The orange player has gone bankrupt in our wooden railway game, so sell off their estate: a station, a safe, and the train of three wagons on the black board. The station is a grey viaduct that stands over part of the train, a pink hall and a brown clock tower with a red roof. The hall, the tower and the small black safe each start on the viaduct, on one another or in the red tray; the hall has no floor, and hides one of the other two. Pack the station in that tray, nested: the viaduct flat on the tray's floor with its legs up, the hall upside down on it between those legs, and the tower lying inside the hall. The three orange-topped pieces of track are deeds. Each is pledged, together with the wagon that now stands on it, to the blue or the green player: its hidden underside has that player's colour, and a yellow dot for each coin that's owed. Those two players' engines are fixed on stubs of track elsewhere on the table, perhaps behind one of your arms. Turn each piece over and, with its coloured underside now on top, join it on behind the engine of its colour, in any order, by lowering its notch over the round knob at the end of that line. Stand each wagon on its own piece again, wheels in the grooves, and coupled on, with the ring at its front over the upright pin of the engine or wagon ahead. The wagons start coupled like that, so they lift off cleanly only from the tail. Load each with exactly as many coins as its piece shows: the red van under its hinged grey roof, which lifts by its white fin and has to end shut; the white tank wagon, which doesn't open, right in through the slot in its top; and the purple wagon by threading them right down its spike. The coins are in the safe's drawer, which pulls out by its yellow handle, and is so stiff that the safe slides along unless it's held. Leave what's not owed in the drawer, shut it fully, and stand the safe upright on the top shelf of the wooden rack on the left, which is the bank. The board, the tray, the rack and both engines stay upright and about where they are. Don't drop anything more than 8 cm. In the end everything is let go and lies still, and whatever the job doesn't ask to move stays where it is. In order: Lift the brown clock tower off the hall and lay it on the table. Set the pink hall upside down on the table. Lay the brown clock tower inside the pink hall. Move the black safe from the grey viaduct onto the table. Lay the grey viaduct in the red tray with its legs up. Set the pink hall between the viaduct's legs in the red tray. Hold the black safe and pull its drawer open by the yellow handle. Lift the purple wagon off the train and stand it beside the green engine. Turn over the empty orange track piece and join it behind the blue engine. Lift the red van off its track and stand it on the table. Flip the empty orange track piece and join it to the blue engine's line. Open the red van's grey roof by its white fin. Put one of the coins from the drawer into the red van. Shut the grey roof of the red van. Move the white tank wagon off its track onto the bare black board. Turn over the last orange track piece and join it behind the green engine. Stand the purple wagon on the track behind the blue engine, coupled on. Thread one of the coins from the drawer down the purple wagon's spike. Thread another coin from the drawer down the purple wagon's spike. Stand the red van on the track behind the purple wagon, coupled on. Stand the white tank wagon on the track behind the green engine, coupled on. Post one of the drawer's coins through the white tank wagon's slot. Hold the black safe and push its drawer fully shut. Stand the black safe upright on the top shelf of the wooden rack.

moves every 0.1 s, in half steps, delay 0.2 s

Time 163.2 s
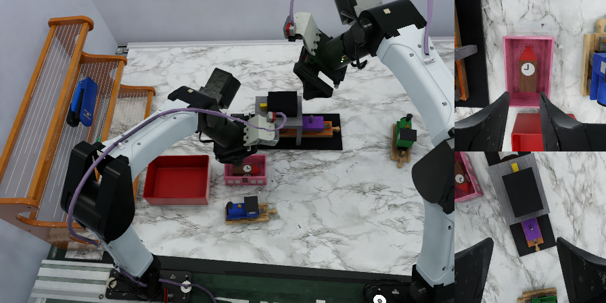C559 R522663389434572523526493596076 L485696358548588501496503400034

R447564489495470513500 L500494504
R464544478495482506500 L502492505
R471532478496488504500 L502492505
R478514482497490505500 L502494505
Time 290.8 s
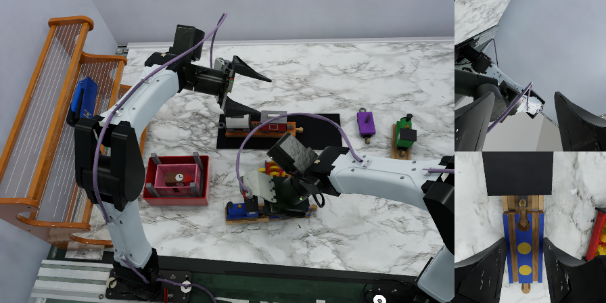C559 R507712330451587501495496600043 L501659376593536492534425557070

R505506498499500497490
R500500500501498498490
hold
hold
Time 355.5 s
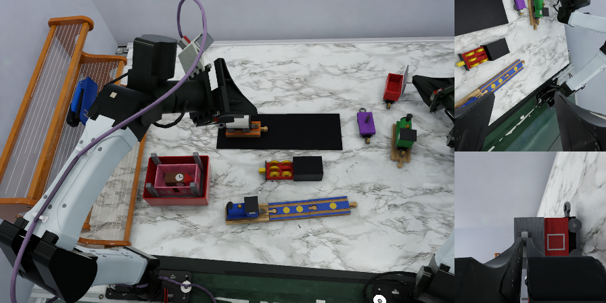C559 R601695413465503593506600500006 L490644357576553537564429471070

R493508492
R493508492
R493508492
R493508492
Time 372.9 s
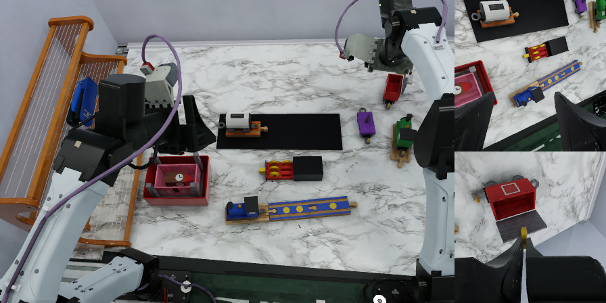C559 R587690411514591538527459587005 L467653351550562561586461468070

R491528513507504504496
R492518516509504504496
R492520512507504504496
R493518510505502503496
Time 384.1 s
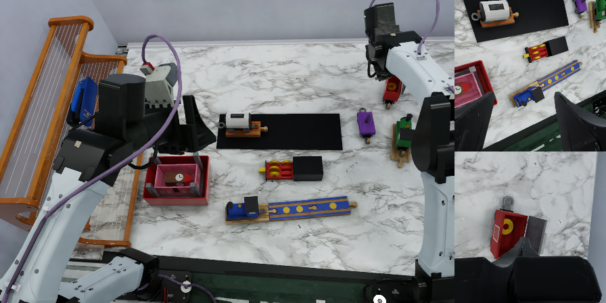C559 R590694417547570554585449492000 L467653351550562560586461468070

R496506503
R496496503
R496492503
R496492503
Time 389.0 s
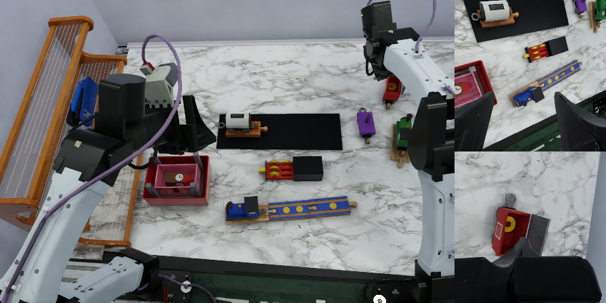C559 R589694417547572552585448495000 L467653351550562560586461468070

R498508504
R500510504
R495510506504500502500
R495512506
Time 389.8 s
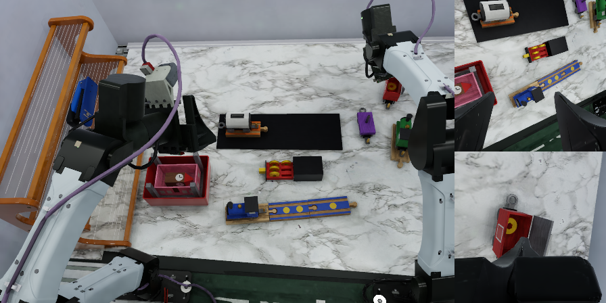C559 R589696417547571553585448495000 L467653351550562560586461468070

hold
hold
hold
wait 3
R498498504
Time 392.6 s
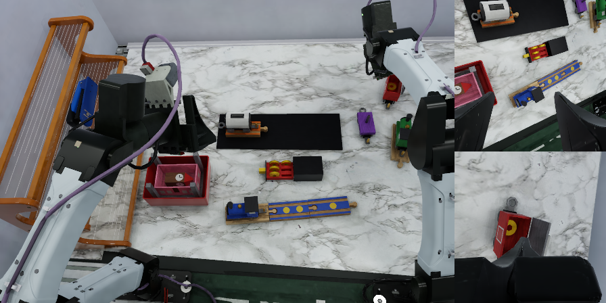C559 R588694418546571554586449494000 L467653351550562560586461468070

R498516495
R498516495
R499516493
R499516493
R499516493
R499514493
R498514495
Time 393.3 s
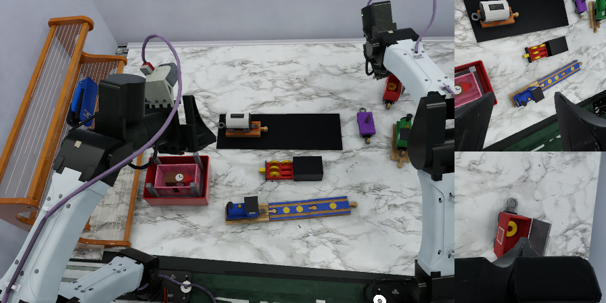C559 R588694418546571554586449494000 L467653351550562560586461468070

R500510496
R499506497
R499506497
R499506497
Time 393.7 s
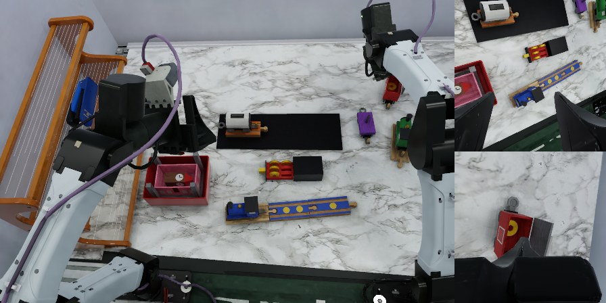C559 R588695418546571553586449494000 L467653351550562560586461468070

R499506497
R499506497
R499506497
R499506497
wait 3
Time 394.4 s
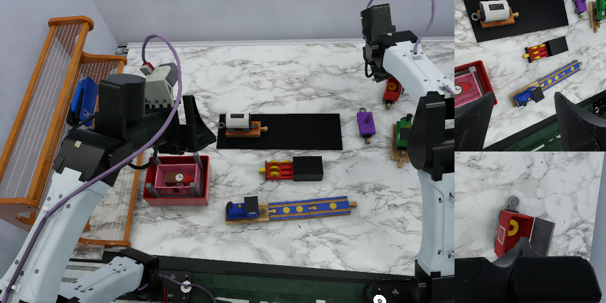C559 R588696418546571553586449494000 L467653351550562560586461468070

R499482497
R499462497
R510460494
R519458494505500498500
R513476496
R511486496
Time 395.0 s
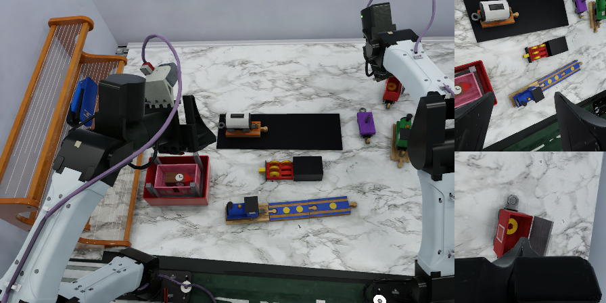C559 R588695418546572552586449495000 L467653351550562560586461468070

R506482501505500498500
R505474507507500499500
R503476508507500499500
R499480506
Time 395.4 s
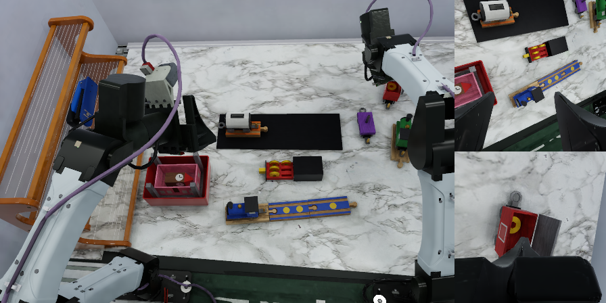C559 R589699417546572551586449495000 L467653351550562560586461468070

R496486507
R497486505
R498486504
R499488502
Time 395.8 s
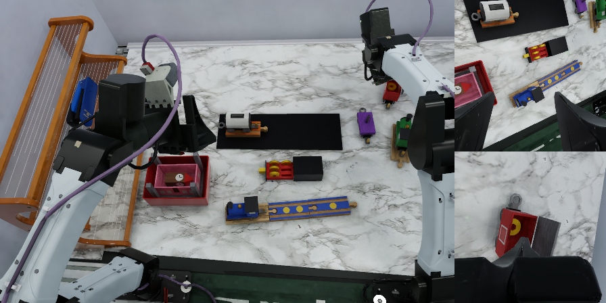C559 R588698417546572552586449495000 L467653351550562560586461468070

R502486501
R502484501
R502484501
R502484501
R502484501
R502484501
R502484501
R503486499
R502484501
R502486501
R502486501
R503486499
R503486499
R502486501
R503486499
R503452499
R502418496
R510402494501498503500
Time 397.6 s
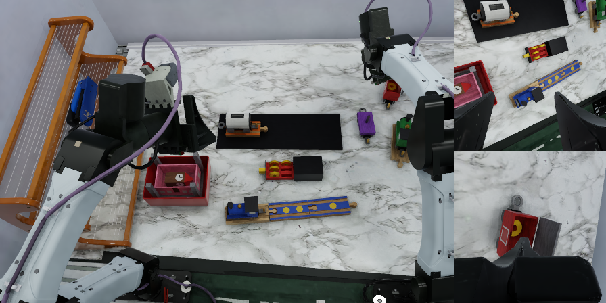C559 R588698417546572553586449495000 L467653351550562560586461468070

R517402493498496504500
R546442476496496503500
R573470465495496502500
R598488457495496502500
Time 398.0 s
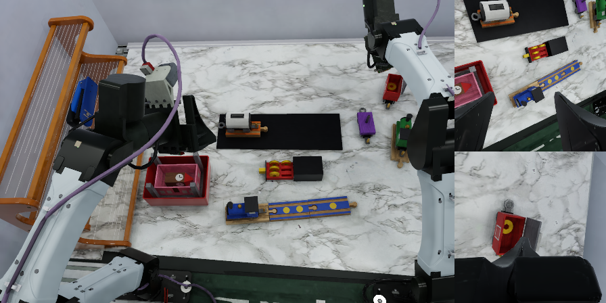C559 R588686419545570555586450494000 L467653351550562560586461468070

R611480462
R583490481506494501500
R552504495509492500500
R520542505506490501500
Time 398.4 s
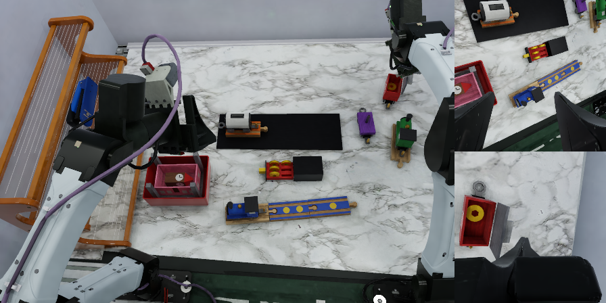C559 R604688411546574549586450495000 L467653351550562560586461468070

R501574512502490501500
R485548517503496499500
R471518521504500497500
R460502527
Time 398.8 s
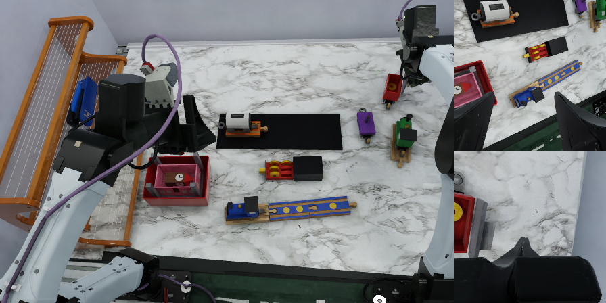C559 R606697409545574550586450497000 L467653351550562560586461468070

R453498528
R460498522
R469500513
R473504509496506498500
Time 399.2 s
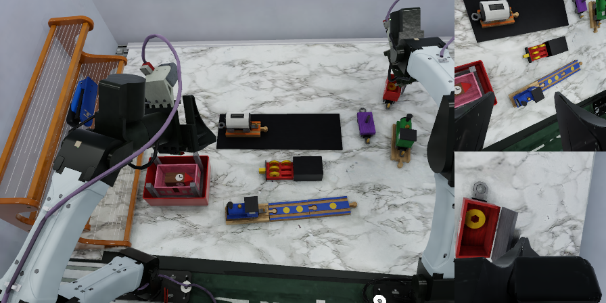C559 R599695414545572553586449497000 L467653351550562560586461468070

R471506508496504498500
R482508504496504498500
R491508500496504500500
R503504499498504499500
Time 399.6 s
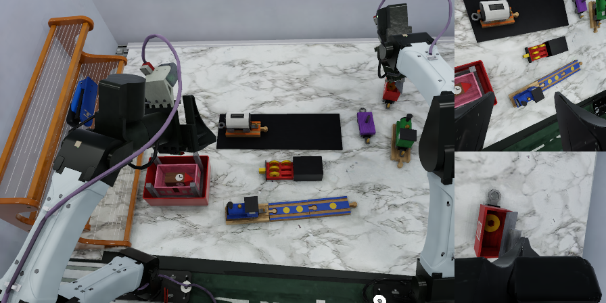C559 R593695416545572553586449497000 L467653351550562560586461468070

R510500503502504501500
R510500503
R510500503
R510500503
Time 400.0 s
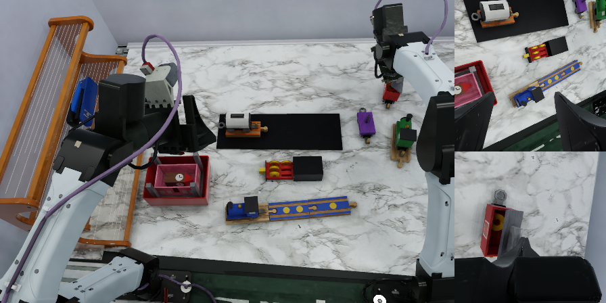C559 R593695415545572553586449496000 L467653351550562560586461468070

R511500501
R510500503
R510500503
R508500502
R508500502
R508500502
R508500502
R510500503
R508500502
R508500502
R505500503
R505500503
R505500503
R505500503
R505500503
R504500502
hold
R492502503497500501500
R482504504495500502500
R477504506
R476508504494500504500
R472516497492498503500
R469518495492498503500
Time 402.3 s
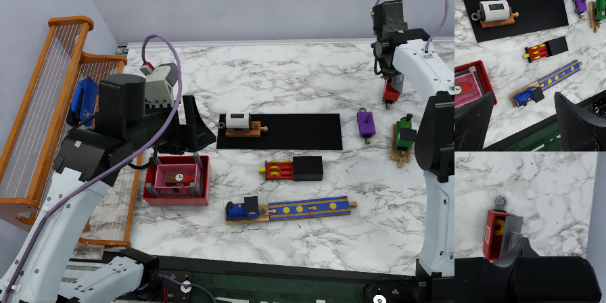C559 R592693418545571554587451494000 L467653351550562560586461468070

R470524496493498501500
R475528496493498501500
R481530497495498502500
R487524495
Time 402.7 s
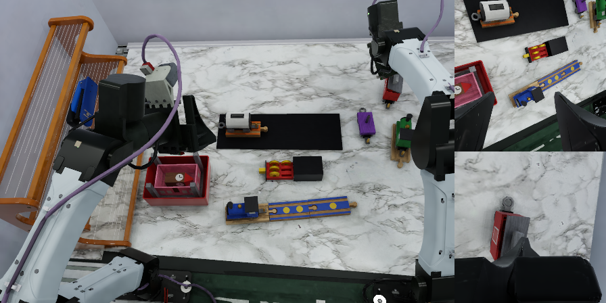C559 R589695418544572553587452494000 L467653351550562560586461468070

R488520496
R488520496
R491510496
R494502495498498499500
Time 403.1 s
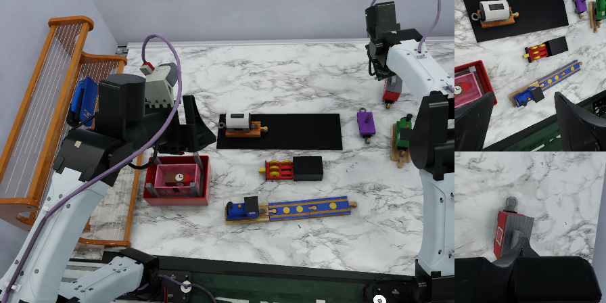C559 R589696418544573553587452494000 L467653351550562560586461468070

R494502495
R492504494
R492504494
R492504494
R492504494
R492504494
R492504494
R494504495
R492504494
R494502495
R494502495
R494502495
R493500496
R495500497
R495498497
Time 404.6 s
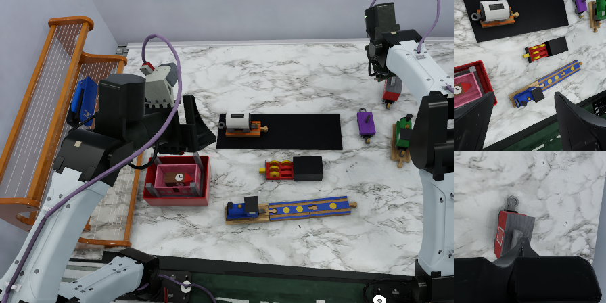C559 R589697418544573553587452494000 L467653351550562560586461468070

R495498497
R495498497
R495498497
R495498497
R495498497
R495498497
R496498498
R496498498
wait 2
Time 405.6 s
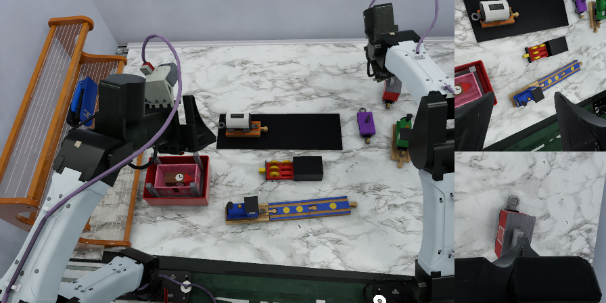C559 R588697418544573553587451494000 L467653351550562560586461468070

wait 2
R498482499 L509504513498516508500
R499466497 L520508528499534515500
R501446498 L527522549502556528500
R500426500 L527526563507574535500
R498410504506500501500 L527544572513590536500
R498414499 L526546578518602531500
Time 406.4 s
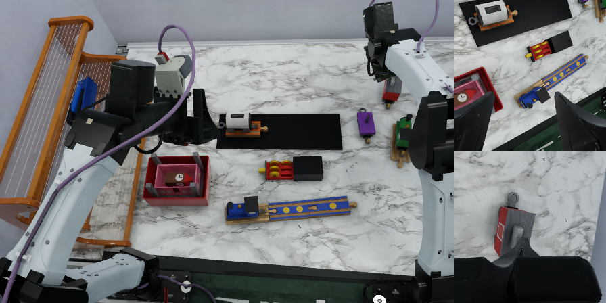C559 R588693418544573552587451495000 L470657358553569549583469454070

R501442494 L528560586523610521500
R503464490 L529570589523616512500
R504492493 L531584590529616496500
R505504494 L533590590532616485500
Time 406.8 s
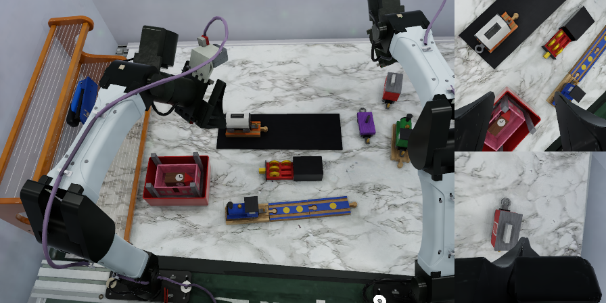C559 R588682419543571555587452493000 L474667374560575527557483420070

R505502498 L533594577533604474500
R505500498 L535588564534592468500
R505500498 L539576529524566474500
R505502498 L540562505516542481500
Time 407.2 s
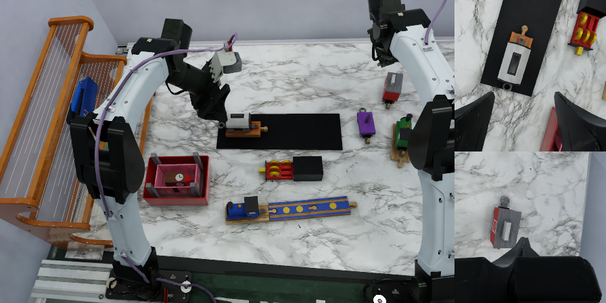C559 R588683418543572554587452494000 L477687390570571504513493401070

R505502498 L534526490509524487500
R504500500 L526508488505514487500
R505502498 L521494486502510487500
R505502498 L514488485501508489500
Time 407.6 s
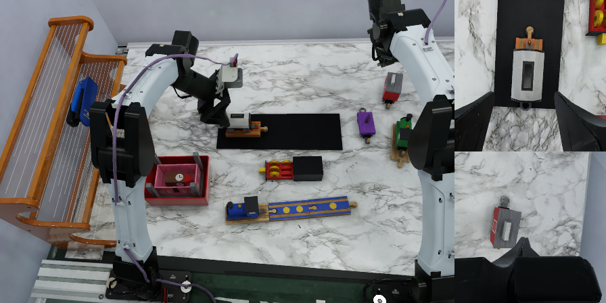C559 R588683418543572554587452494000 L479694393573569499498501400070

R505500498 L511490483498506490500
R505502498 L512488481496506491500
R505500498 L510488480496504491500
R505502498 L510488480496504491500
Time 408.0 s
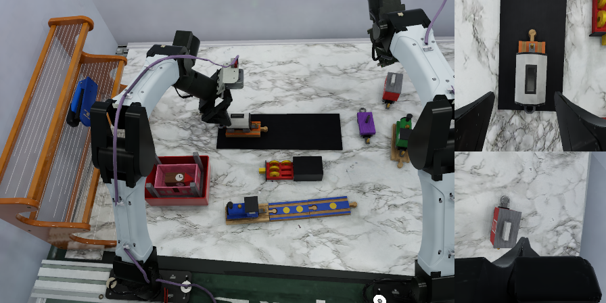C559 R588683418543572554587452494000 L479694394573568499496503400070

R505502498 L510490480496504491500
R505502498 L511488479496504491500
R505500498 L511488479494504490500
R505502498 L511486479494504490500
R505502498 L511484479496504491500
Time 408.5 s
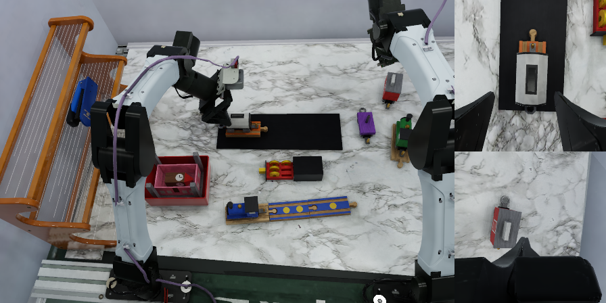C559 R588683418543572554587452494000 L479695394573568499496503400070

R505500498 L511484479496504491500
R504502500 L510484480496504491500
R504500500 L511484479496504491500
R504500500 L510484480496504491500
R505500498 L515486474492506489500
R504500500 L520488470490508488500
R504500500 L523490467489510486500
R504500500 L522490466488510487500
R504500500 L521492468490508488500
R504500500 L513494475490506493500
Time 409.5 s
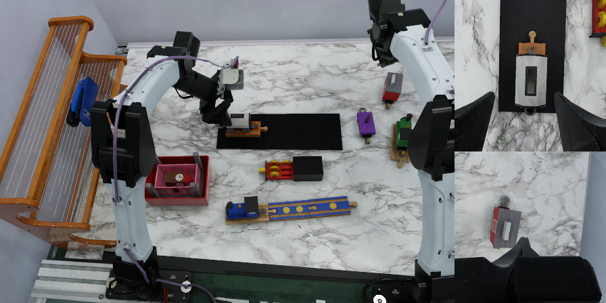C559 R588683418543572554587452494000 L480695394575567499495503400070

R504500500 L509496482494504495500
R504500502 L507498486495502497500
R504500502 L507498486495502497500
R503498504 L507498486495502497500
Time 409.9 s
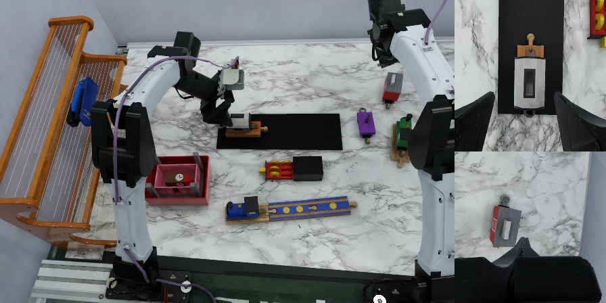C559 R588683417543572554587452495000 L481694393575566498495503400070

R504498504 L505498485495504497500
R504498504 L505498485495504497500
R504498504 L505498485493502496500
R504498504 L505498485493502496500
R504498504 L505498485493502496500
R504498504 L505498485493502496500
R504498504 L506498483493502496500
R504498504 L505498485493502496500
R504498504 L505498485493502496500
R504498504 L505498485493502496500
R504498504 L505498485493502496500
R503498504 L513510484495502497500
R503500504 L517520484
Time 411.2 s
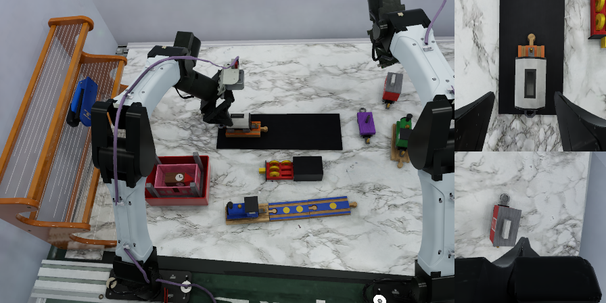C559 R588683417543572554587452495000 L481694393575566498495503400070

R504502502 L521528486496502500500
R504504502 L517522493
R504504502 L514516503
R504504502 L509520504503498499500
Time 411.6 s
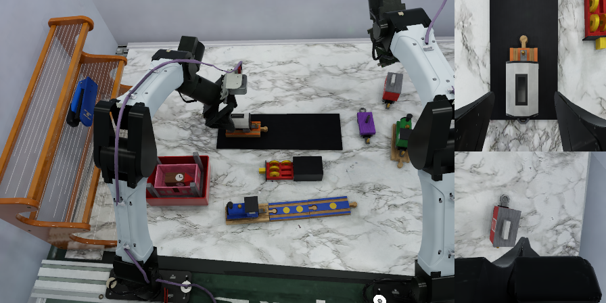C559 R588682418543572554587452494000 L483697391575566495493501400070

R504502502 L507526504
R504504502 L510528503
L512522504
L511518505501496498500
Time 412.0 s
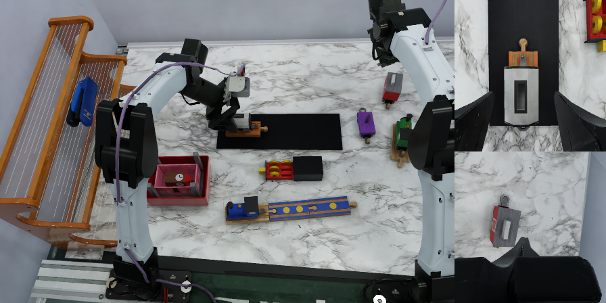C559 R588682418543572554587452494000 L484700391575566496493502400070

R501504503 L505516503
R499504502 L503512504
R499504502 L500508504
R502504501 L500506504
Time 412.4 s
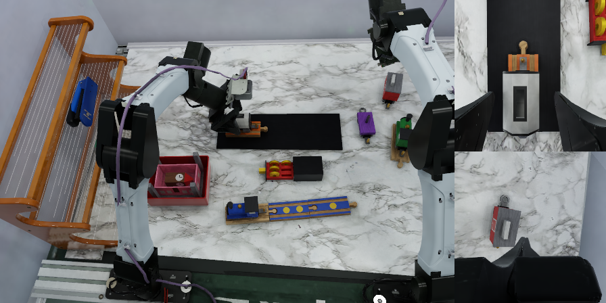C559 R588682418543572554587452494000 L485701391575566496493502400070

R502506501 L498506504
R502506501 L498506504
R500506500 L498506504
R500506500 L498506504
R502506501 L498506504
R502506501 L498506504
R502506501 L499506502
R500506500 L499506502
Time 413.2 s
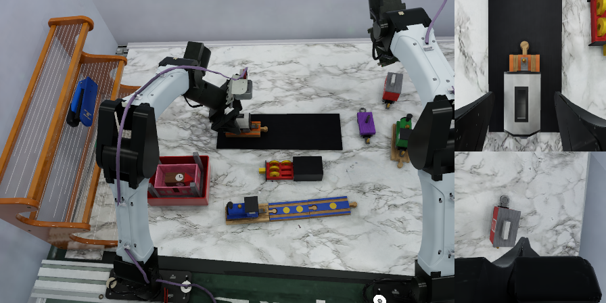C559 R588682418543572554587452494000 L485701391575566497493503400070

R500506500 L498506499
R499506502 L498506499
R500506500 L498506499
R500506500 L498506499
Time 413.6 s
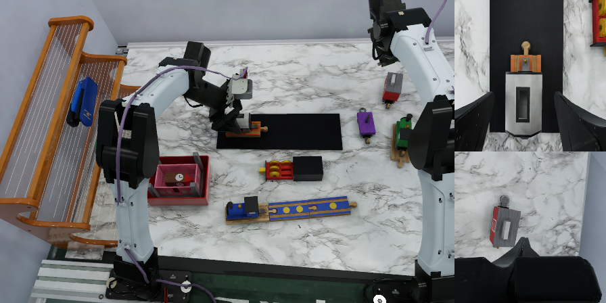C559 R588682418543572554587452494000 L485701392575566497494503400070

R500506500 L498506499
R500506500 L498504499500500500460
R500506500 L499504497500500500460
R500504500 L501504498500500500460
R500506500 L500502500500500500461
R500504500 L500502500500500500461
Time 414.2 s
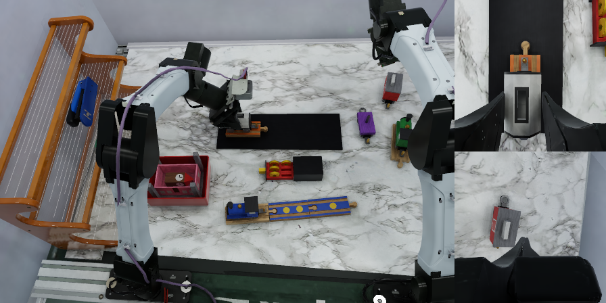C559 R588682418543572554587452494000 L485702391575566497494503400040

R500504500 L498502499502500501461
R500504500 L501482498497502496490
R500506500 L501462498494504495490
R500506500 L501428498496504496490
R500504500 L504394497500504496490
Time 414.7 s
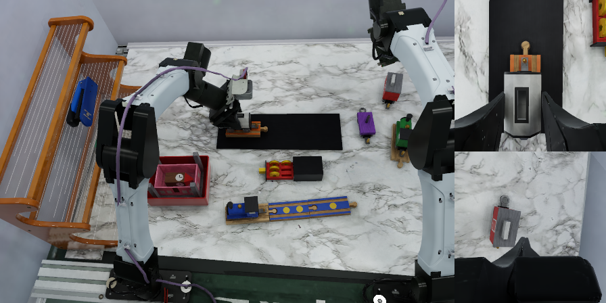C559 R588682418543572554587452494000 L485702391575566497494501400040

R500504500 L554410496504502496490
R500504500 L605442492505502498490
R500504500 L655472486
R500504500 L691484489507500499490
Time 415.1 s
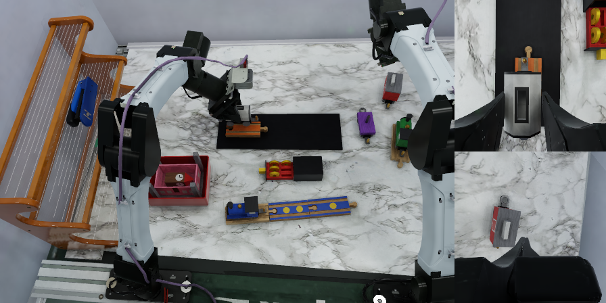C559 R588682418543572554587452494000 L489694391575566495495499400040

R499504502 L695496504510494498490
R500504500 L684506517510488498490
R499504502 L642514529513484497490
L610518535513484496490
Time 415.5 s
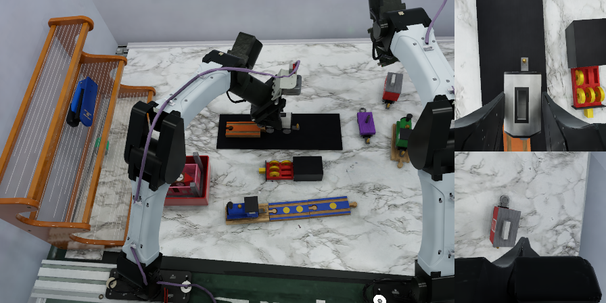C559 R588682418543572554587452494000 L519697384574566489488496401040

L556520535513486497490
L529518537513488497490
L512500539515490496490
L506500532513492497490
